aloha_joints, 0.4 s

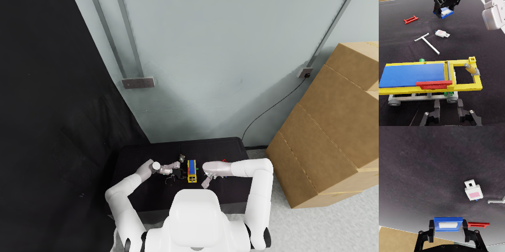R joints 97 29 -130 -96 -6 42 67, 422 -253 62, 20 -45 -87, 86 51 -7, 45. L joints -74 37 111 -65 -56 -14 -47, 448 49 57, -2 -82 -57, -100 5 -2, 30. Camera -58 14 1181, 67 -3 -74, -7 -100 -3
[-1.295, 0.645, 1.937, -1.140, -0.981, -0.250, -0.829, 0.42, 1.697, 0.501, -2.276, -1.683, -0.110, 0.738, 1.162, 0.64]

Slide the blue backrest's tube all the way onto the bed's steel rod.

[-1.295, 0.636, 1.937, -1.149, -0.980, -0.239, -0.815, 0.33, 1.778, 0.505, -2.255, -1.682, -0.022, 0.399, 1.131, 0.46]
